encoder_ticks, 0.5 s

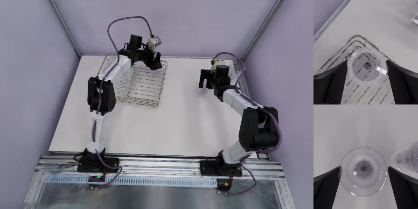R joints 5 92 57 1 4 2, 449 -271 133, 84 1 -54, 1 -100 0, 89. L joints -18 134 123 -25 36 18, 552 25 170, 44 -76 -47, -84 -53 8, 70. Camera -150 14 889, 50 1 -87, 3 -100 1
2105,3092,2701,2061,2095,2074,89,1838,3571,3453,1759,2457,2253,70

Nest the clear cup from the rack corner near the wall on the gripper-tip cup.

2116,2976,2780,1866,2049,2168,90,1870,3324,3064,2210,2463,1755,50
